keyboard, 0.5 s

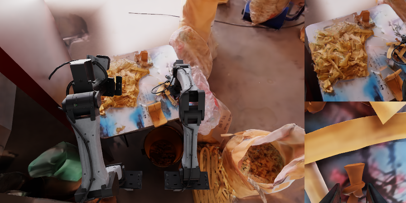R 143 959 561, 1 100 -2, 87 0 49, 28. L -174 575 409, 8 63 77, 99 1 -11, 98. Camera 974, 0 88 48, 100 0 0

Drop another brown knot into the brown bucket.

R> a3 r35 s2 i5 x14
